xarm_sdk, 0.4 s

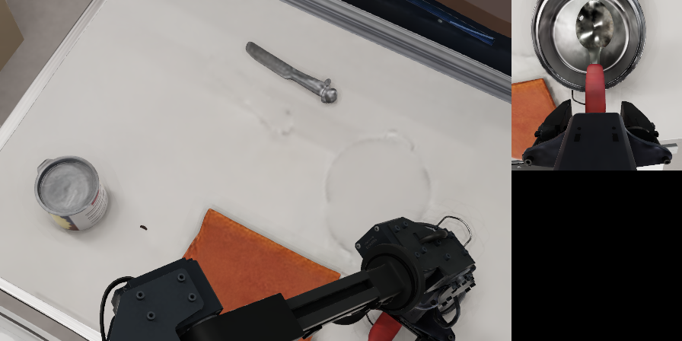R 244 -168 46, -20 3 -98, -18 -98 0, 56. Camera 76 -114 757, 33 17 -93, 47 -88 0
arm.set_servo_cartesian([244.3, -167.7, 45.9, 179.9, 11.5, -10.4])
arm.set_gripper_position(850)

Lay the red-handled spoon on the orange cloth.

arm.set_servo_cartesian([243.1, -167.2, 45.8, 179.9, 11.5, -10.7])
arm.set_gripper_position(674)
